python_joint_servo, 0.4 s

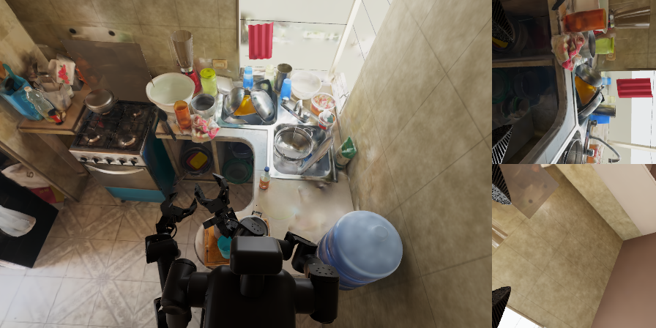R joints -37 -6 71 -119 20 39 -29, 444 218 444, 75 52 41, 19 -75 63, 95. L joints 14 7 26 -127 6 35 -37, 486 333 171, 93 -26 -27, -27 -96 1, 95. Camera -103 27 1383, 55 1 -84, 5 -100 2
right.servo_j([-0.654, -0.110, 1.243, -2.073, 0.343, 0.689, -0.506])
right.gripper.move(0.095)
left.servo_j([0.251, 0.130, 0.461, -2.219, 0.108, 0.610, -0.648])
left.gripper.move(0.095)

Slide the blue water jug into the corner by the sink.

right.servo_j([-0.216, -0.134, 0.854, -2.098, 0.340, 0.322, -0.397])
right.gripper.move(0.094)
